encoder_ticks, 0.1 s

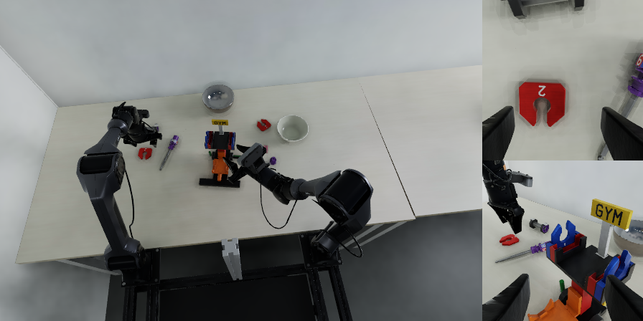R joints 43 92 -23 -2 -52 2, 306 -36 187, 73 64 -23, 66 -75 -1, 60. L joints -2 123 -92 2 55 4, 455 310 72, 14 3 -99, -11 -99 -5, 72. Camera -156 -33 998, 47 -3 -88, -9 -100 -1
2536,3097,1783,2027,1455,2076,60,2030,3445,996,2074,2679,2098,72

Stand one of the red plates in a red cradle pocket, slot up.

2536,3097,1783,2027,1455,2076,61,2056,3458,984,2048,2696,2136,73
